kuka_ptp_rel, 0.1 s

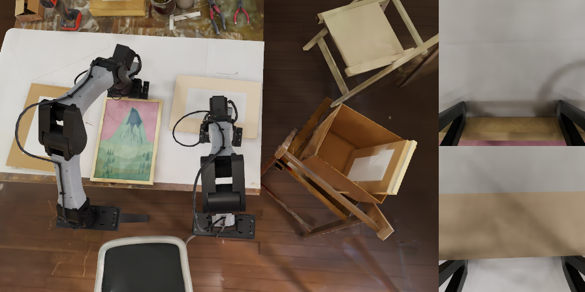R joints 6 100 53 -36 2 9, 305 -204 14, 13 -2 -99, -5 -100 1, 98. L joints -12 132 102 -54 -2 -12, 457 137 15, 11 1 -99, 0 -100 -2, 98. Camera 20 -223 1039, 24 2 -97, 6 -100 -1

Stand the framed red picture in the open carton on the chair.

R: PTP_REL {A1 -0.38, A2 1.87, A3 2.42, A4 -0.67, A5 -0.17, A6 -1.18}
R: GRIP(98.2)
L: PTP_REL {A1 -0.03, A2 0.57, A3 0.37, A4 -1.89, A5 0.26, A6 0.03}
